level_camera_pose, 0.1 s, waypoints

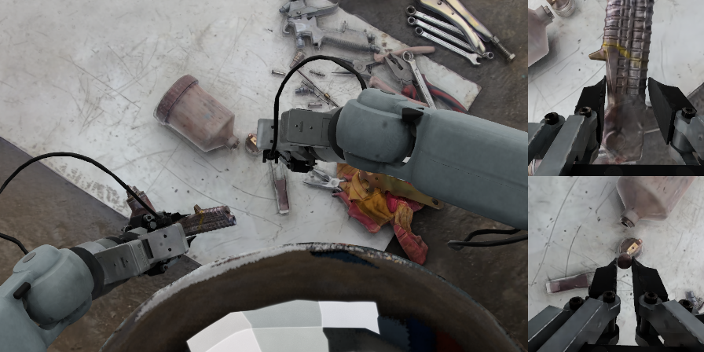R 9 1123 286, -43 89 16, 7 -15 99, 11. L -121 1160 160, 48 80 37, 31 24 -92, 33. Camera 1249, 0 98 21, 100 0 0
R502781321457589516507485599011 L470790290548580537531524408033

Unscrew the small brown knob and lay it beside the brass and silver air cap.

R505786329462591516511487599000 L473792287541585532538516409000
